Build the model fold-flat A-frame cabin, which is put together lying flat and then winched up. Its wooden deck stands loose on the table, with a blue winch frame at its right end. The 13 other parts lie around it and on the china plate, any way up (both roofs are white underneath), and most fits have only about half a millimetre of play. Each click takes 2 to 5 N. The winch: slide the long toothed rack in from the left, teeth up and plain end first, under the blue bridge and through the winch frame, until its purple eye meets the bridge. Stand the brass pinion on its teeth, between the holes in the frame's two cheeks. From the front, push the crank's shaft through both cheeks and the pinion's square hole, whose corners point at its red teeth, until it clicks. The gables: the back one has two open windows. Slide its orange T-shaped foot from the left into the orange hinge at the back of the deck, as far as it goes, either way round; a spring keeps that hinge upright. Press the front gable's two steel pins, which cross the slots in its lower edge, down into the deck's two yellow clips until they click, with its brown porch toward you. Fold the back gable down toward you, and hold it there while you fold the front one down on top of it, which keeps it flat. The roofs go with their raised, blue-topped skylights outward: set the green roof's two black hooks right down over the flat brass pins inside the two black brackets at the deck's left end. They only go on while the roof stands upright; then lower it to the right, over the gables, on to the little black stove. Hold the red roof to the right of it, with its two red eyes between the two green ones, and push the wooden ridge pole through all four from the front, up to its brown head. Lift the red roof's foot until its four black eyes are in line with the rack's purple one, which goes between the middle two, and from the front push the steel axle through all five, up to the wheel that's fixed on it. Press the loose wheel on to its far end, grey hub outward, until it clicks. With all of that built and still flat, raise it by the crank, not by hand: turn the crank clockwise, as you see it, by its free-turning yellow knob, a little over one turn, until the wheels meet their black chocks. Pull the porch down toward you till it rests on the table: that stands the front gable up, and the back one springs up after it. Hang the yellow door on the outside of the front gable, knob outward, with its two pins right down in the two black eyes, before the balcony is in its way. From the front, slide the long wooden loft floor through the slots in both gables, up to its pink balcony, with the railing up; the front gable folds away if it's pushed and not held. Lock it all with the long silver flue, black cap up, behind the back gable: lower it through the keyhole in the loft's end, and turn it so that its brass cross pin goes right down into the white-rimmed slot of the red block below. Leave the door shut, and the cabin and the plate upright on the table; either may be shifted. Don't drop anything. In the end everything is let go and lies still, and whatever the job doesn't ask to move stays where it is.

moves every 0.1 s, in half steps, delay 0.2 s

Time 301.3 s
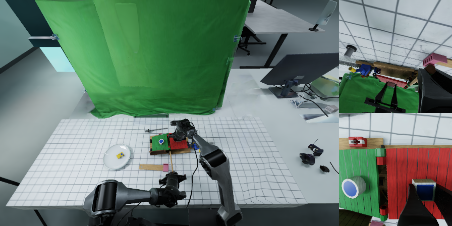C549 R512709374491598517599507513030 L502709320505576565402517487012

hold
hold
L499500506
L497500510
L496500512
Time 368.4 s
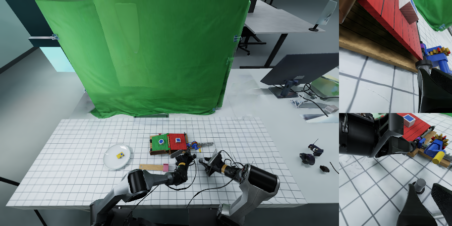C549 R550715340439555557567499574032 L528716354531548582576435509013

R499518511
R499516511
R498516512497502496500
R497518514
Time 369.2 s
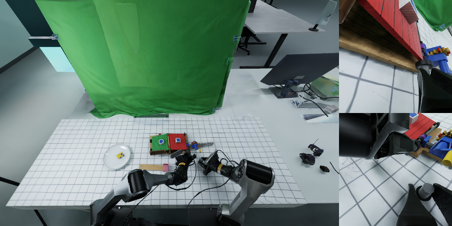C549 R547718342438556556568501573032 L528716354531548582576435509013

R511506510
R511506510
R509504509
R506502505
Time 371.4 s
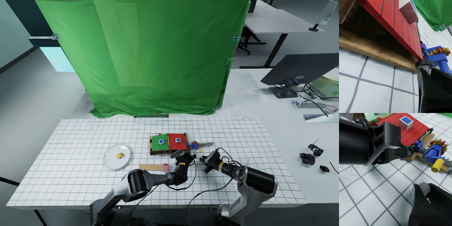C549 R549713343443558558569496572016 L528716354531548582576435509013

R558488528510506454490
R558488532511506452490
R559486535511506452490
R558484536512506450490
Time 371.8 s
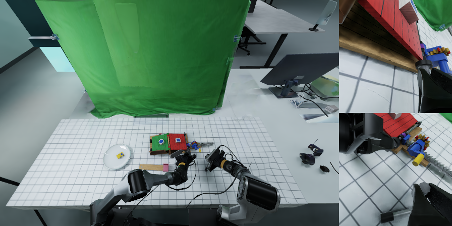C549 R558710346459567562568477569016 L528716354531548582576435509013

R558480536510508449490
R556478536510508451490
R553478532506510449490
R551476531503510450490
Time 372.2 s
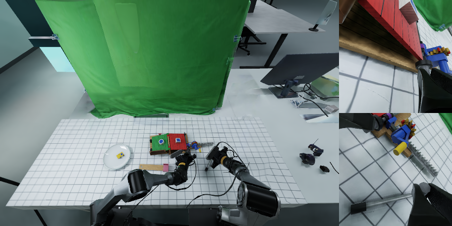C549 R566709351481572566561456566016 L528716354531548582576435509013

R546478524499508450490
R544478518496508451490
R537484508491508452490
R534486500484506453490
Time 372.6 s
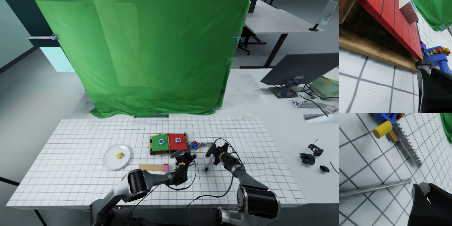C549 R573707355504574567549440564016 L528716354531548582576435509013

R526494489477506457490
R518500478472506459490
R509508469467504463490
R505512464465502464490
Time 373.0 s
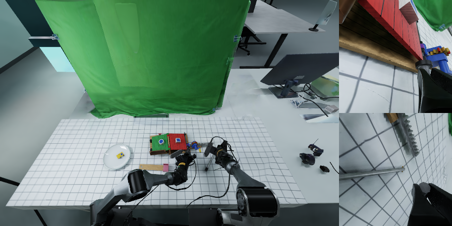C549 R577705354524577560534436569016 L528716354531548582576435509013

R500516457461498466490
R497518453459498470490
R495518448458496472490
R492518446456496473490
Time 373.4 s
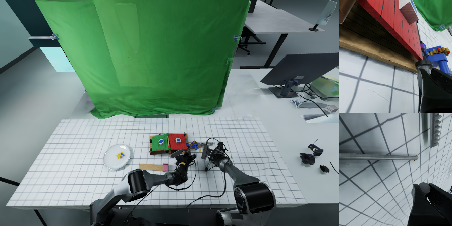C549 R577707348540581544523445580016 L528716354531548582576435509013

R491518444455496474490
R492518442454494476490
R494518441456494477490
R495518439456494477490
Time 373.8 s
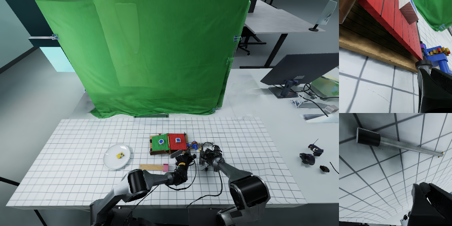C549 R575710339551583525513464592016 L528716354531548582576435509013

R503520443457494478490
R506520449461496480490
R507518461468496483490
R508520472478498486490
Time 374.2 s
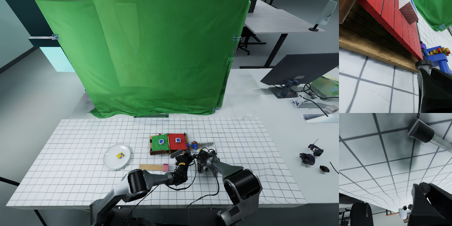C549 R574714329559580508507486599016 L528716354531548582576435509013

R507520481485498490490
R507520486488498492490
R508516488492498494490
R509516491494500495490
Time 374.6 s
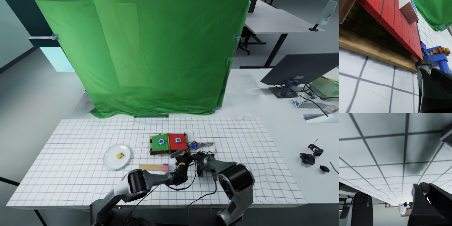C549 R574717325564577499505497600016 L528716354531548582576435509013

R507516495
R508520497
R507520499
R506516501
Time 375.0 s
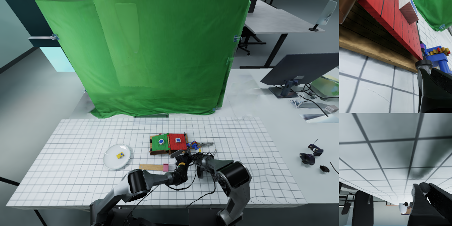C549 R575720324565576497505500600016 L528716354531548582576435509013

R504508500
R505504498
R505504498
R505504498
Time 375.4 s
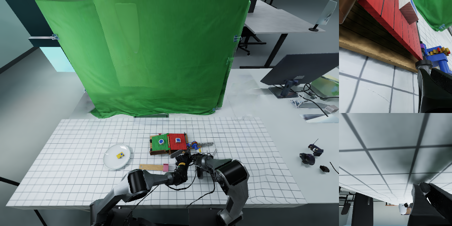C549 R575721324565576497505500600016 L528716354531548582576435509013

R504504500
R504502500
hold
hold
hold
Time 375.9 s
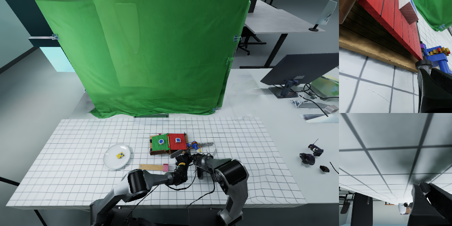C549 R575722324566575497504500600016 L528716354531548582576435509013

R501500498499500502515
R500500500499500502515
R500500500500500500511
hold
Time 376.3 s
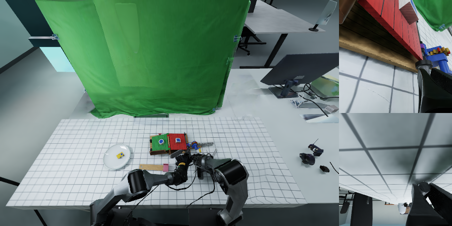C549 R575722324566575497504500600024 L528716354531548582576435509013

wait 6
R489488499
R478476500
R470466501
R468460501
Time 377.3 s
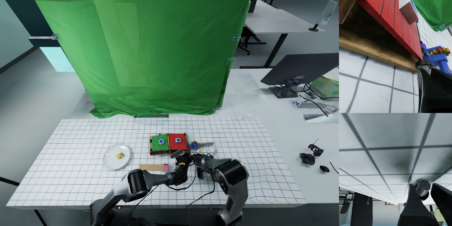C549 R575721324566575497504500600030 L528716354531548582576435509013

R477470501
R487482500
R493490501
R495492502
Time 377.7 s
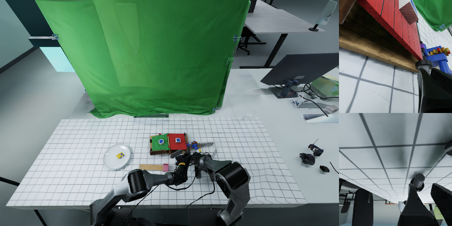C549 R571717324566575497504500600030 L528716354531548582576435509013

R495492502
R495492502
R495494502
R497496501
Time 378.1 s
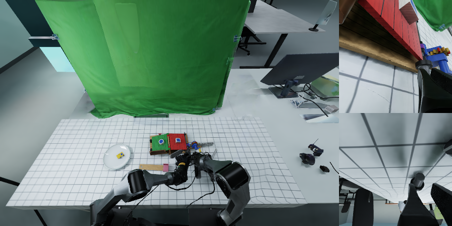C549 R571717324566575497504500600030 L528716354531548582576435509013

hold
hold
hold
hold
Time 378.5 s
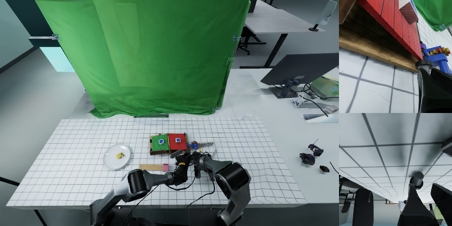C549 R570716324566575497504500600030 L528716354531548582576435509013

R507496490490506511530
R515492479480514521530
R517490475473518531515
R516490474473518535500
R509492478477514540500
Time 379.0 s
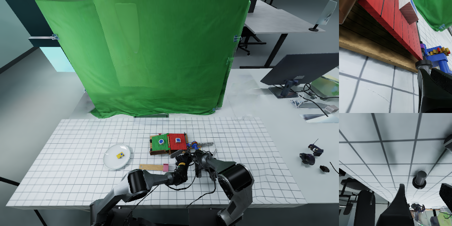C549 R571715322560579490508507599059 L528716354531548582576435509013

R505492482481512542500
R501494489486510545500
R500494496490510545500
R500496504499508546500
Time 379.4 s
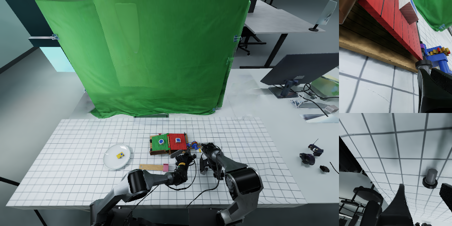C549 R573714319539588475514522597059 L528716354531548582576435509013

R499496511503506547500
R501496521509504548500
R501496528514504543500
R501498525513502531500
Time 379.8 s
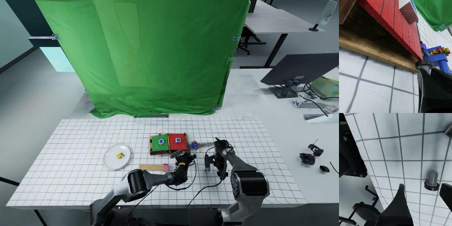C549 R573712319514595471512528595059 L528716354531548582576435509013

R503500524516502522500
R506500523516502517500
R508500524516502517500
R510498525516502517500
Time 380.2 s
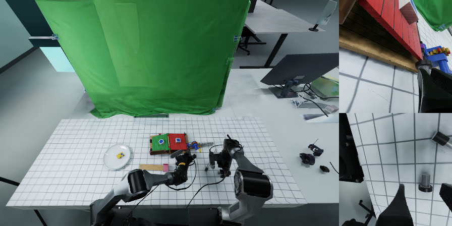C549 R573712322496597476509525597059 L528716354531548582576435509012

R508498524515502514500
R506500519512502508500
R504502513508502502500
R506502510506502501500
